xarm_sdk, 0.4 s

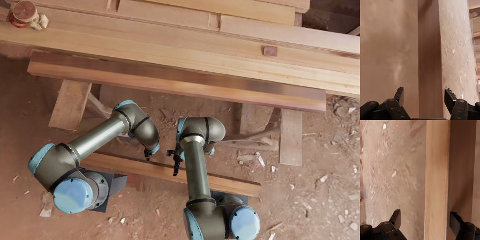R 128 -83 107, -76 2 -65, 65 -1 -76, 74. L 199 121 75, -78 -20 -60, -61 4 79, 64. Camera 144 22 1863, 20 -4 -98, 16 -98 8
right.set_servo_cartesian([127.9, -83.0, 106.8, -130.8, -0.2, 88.6])
right.set_gripper_position(719)
left.set_servo_cartesian([199.5, 120.5, 75.0, 127.1, -8.8, -82.4])
left.set_gripper_position(622)

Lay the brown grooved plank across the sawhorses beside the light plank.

right.set_servo_cartesian([122.1, -83.7, 107.7, -130.0, -0.1, 88.6])
right.set_gripper_position(710)
left.set_servo_cartesian([192.8, 125.1, 73.6, 123.0, -6.9, -83.1])
